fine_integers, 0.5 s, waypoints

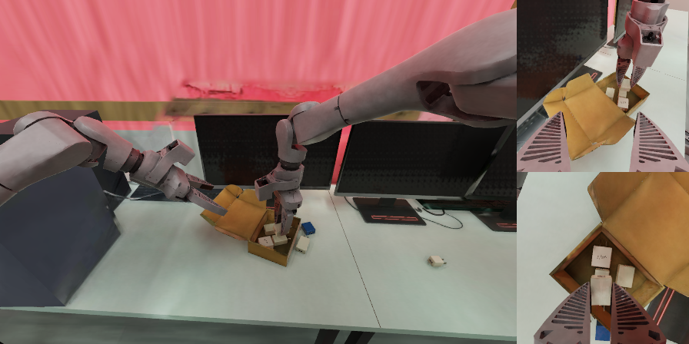R 540 -41 75, -1 4 -100, 93 37 0, 35. L 535 163 196, 34 -62 -71, -88 -48 0, 119. Base. Camera 49 24 607, 84 2 -54, 3 -100 1
53951,-4126,7523,-17494,-25726,-356,3505,53493,16285,19624,22272,-13204,9186,11861,0,0,0

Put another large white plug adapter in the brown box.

53920,-3991,5297,-17522,-25698,-354,0,53498,16294,19635,22280,-13202,9189,11860,0,0,-2
